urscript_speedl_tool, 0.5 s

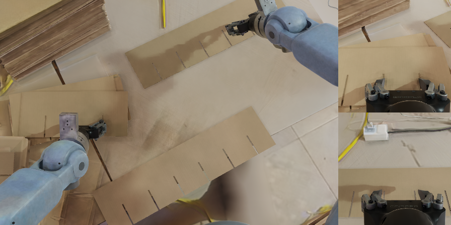R 206 1242 690, -26 83 50, 89 0 46, 79. L -228 1247 380, 1 82 57, 100 0 -2, 74. Camera 1292, 0 95 31, 100 0 0

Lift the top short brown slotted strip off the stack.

speedl(in_tool([0.000, 0.000, 0.000, 0.00, 0.00, 0.00]), a=5) # right
rq_move(63) # right
speedl(in_tool([0.014, 0.003, -0.023, 0.00, -0.01, 0.00]), a=5) # left
rq_move(94) # left
